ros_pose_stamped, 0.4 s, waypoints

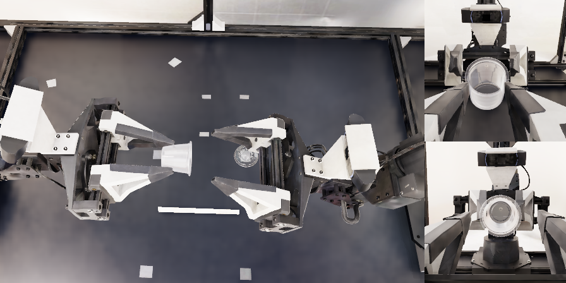R 3 -37 250, -1 90 44, 100 2 0, 58. L -1 35 252, 0 -100 7, -100 0 1, 31. Camera -196 -31 697, 44 1 -90, 3 -100 0
right_pose: {position: {x: 0.0028, y: -0.0369, z: 0.2501}, orientation: {x: -0.373, y: -0.378, z: -0.594, w: 0.604}}
right_gripper: {position: 0.0577}
left_pose: {position: {x: -0.0006, y: 0.0346, z: 0.2523}, orientation: {x: 0.483, y: -0.479, z: 0.514, w: 0.522}}
left_gripper: {position: 0.0306}

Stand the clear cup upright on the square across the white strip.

right_pose: {position: {x: -0.0008, y: -0.0027, z: 0.2464}, orientation: {x: -0.374, y: -0.378, z: -0.591, w: 0.606}}
right_gripper: {position: 0.0582}
left_pose: {position: {x: -0.0018, y: 0.0329, z: 0.2525}, orientation: {x: 0.480, y: -0.480, z: 0.517, w: 0.522}}
left_gripper: {position: 0.0202}
